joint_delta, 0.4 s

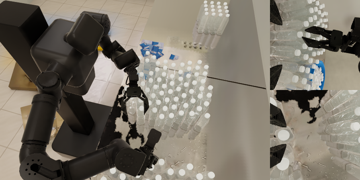R joints 102 -106 -99 -112 -32 44 57, 440 -289 220, 10 36 -93, 97 -25 0, 41. L joints -6 21 -36 -141 11 55 -26, 333 -136 271, 32 -88 -34, -94 -34 0, 86. Camera 431 -526 1148, -14 53 -84, 97 26 0

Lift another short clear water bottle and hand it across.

R527489513521503475472499 L500500500500500500500499
